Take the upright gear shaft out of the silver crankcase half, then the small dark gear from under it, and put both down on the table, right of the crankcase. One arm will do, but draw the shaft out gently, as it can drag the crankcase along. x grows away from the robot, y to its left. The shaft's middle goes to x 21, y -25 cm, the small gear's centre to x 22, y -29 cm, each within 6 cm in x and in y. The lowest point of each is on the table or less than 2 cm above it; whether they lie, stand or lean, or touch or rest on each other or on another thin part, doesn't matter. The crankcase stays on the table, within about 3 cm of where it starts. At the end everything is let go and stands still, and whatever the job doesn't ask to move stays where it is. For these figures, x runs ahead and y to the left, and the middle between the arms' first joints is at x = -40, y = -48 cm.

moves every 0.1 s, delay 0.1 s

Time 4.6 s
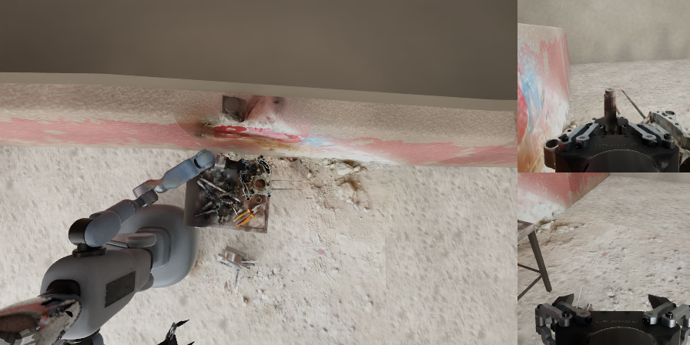C584 R422800082579558521527497404104e276761090 L505811282595525480480499402016e358792249

L504490500
L505486500
L505483500
L505479500
L505470500
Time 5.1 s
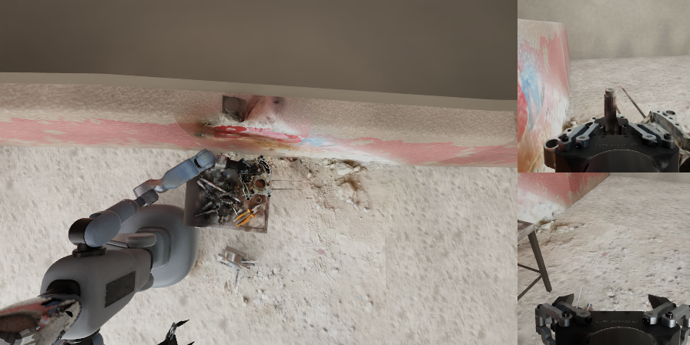C584 R422800082579558521527497404104e276761090 L506811282594528481480498402016e358792250

L505461500500501497490
L506447500501501495490
L506437500501501495490
L502453500
L501460500
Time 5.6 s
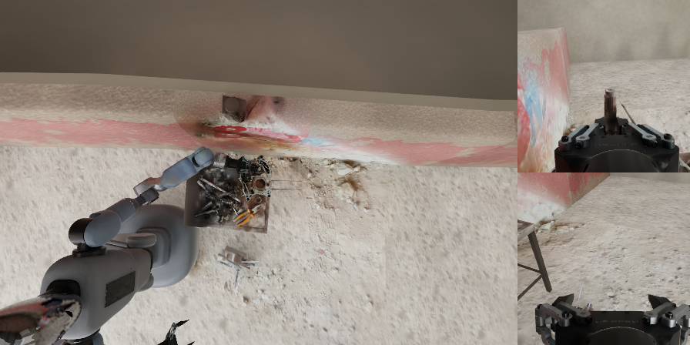C584 R422800082579558521527497404104e276761090 L507794282594528480480499402016e359791252

L502473500
L502485500
L501492500
L500493500
L500493500
L501493500
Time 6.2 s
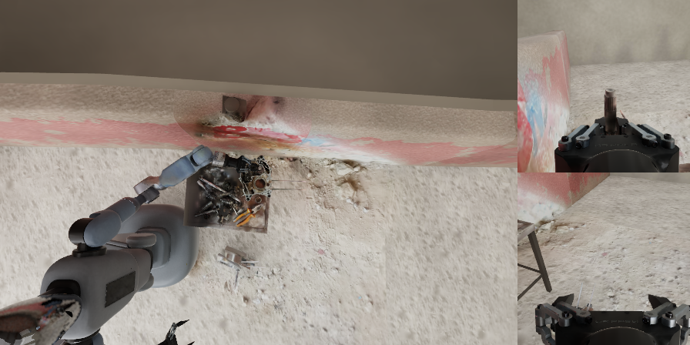C584 R422800082579558521527497404104e276761090 L507789282594527480479499402016e360790253

L501495500
L500496500
L500497500
hold
hold
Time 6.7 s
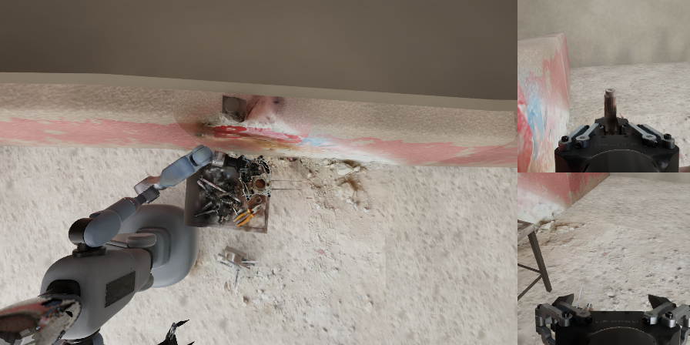C584 R422800082579558521527497404104e276761090 L507788282594526480479499402016e360790252

hold
L501502486498498502490
L502503472496496504490
L502504463493495508490
L502503466491493511490
L503499471490491511490
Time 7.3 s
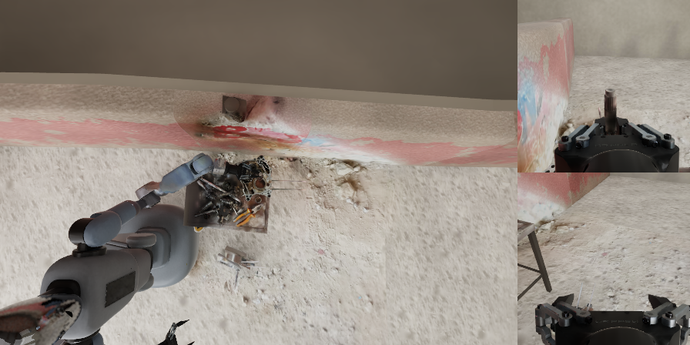C584 R422800082579558521527497404104e276761090 L508790272593535486490487401016e360790252

L502500471490492512490e471445600
L496515472490491519490e482438598
L493528465487490523490e500443575
L491529462487489525490e514454552
L492524464487488524490e526468530
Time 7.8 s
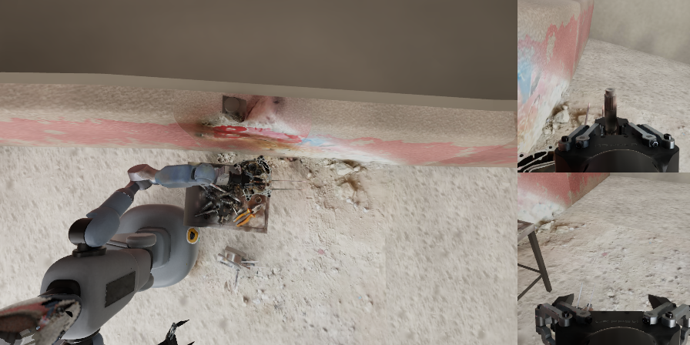C584 R422800082579558521527497404104e276761090 L510788261588547491507469405016e359779271

L495515466488489520490e533483509
L500506470490491515490
L504502475491492512490
L504502475490492512490e533498489
L504504477489492512490e531491495
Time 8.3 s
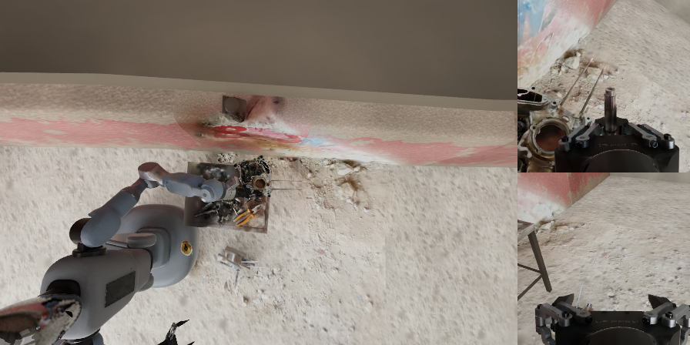C584 R422800082579558521527497404104e276761090 L509794246571570492535456417016e374774272

L504506480491491512490
L504510480491491512490
L503510476489492512490e527491492
L503512480489491512490e524485498
L503513485491491512490
